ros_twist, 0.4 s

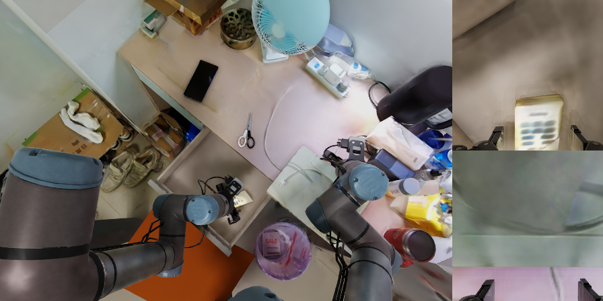R 717 -334 37, 37 -5 -93, 12 99 0, 87. L 427 -98 -101, 27 -21 -94, 60 80 0, 73. Camera 384 -91 874, 19 13 -97, 55 -84 0

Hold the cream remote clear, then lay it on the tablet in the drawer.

right_twist: {linear: {x: 0.000, y: 0.000, z: 0.000}, angular: {x: 0.00, y: 0.00, z: 0.00}}
right_gripper: {position: 0.087}
left_twist: {linear: {x: 0.000, y: 0.001, z: -0.009}, angular: {x: 0.00, y: 0.00, z: 0.00}}
left_gripper: {position: 0.072}
